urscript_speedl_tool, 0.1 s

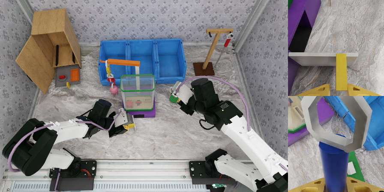R 159 735 405, -34 71 62, 58 -36 73, 16. L -83 901 344, 72 67 16, 23 -1 -97, 14. Camera 943, 0 87 49, 100 0 0

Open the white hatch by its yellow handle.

speedl(in_tool([0.000, 0.000, 0.000, 0.00, 0.00, 0.00]), a=5) # right
rq_move(255) # right
speedl(in_tool([-0.013, -0.037, -0.029, -0.31, -0.08, 0.29]), a=5) # left
rq_move(220) # left
